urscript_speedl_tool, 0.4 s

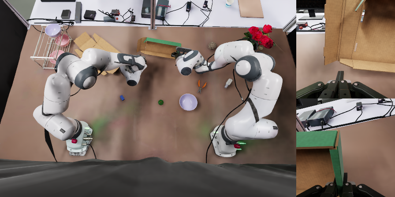R 235 1156 806, -2 57 82, 98 17 -9, 10. L -78 1157 771, 13 42 90, 99 -1 -14, 0. Camera 1219, -1 95 32, 100 1 0

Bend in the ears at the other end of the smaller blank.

speedl(in_tool([0.000, -0.001, 0.000, 0.00, 0.00, 0.00]), a=5) # right
rq_move(255) # right
speedl(in_tool([0.003, 0.000, -0.001, 0.00, 0.00, 0.00]), a=5) # left
rq_move(255) # left
